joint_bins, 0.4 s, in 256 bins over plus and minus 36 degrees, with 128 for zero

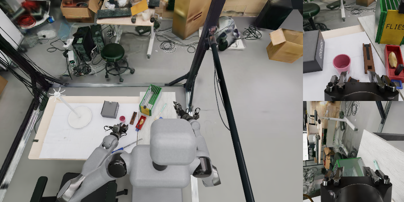R joints -70 67 25 124 115 -7 47, 507 -137 158, 82 36 -45, -41 -18 -89, 45. L joints 106 -38 -39 -132 -51 33 -15, 363 272 66, 70 -17 -70, -26 -97 -3, 47. Camera -105 30 1365, 47 1 -88, 1 -100 -1

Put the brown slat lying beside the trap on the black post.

128 128 128 128 128 128 128 129 122 98 140 124 162 130 141 140
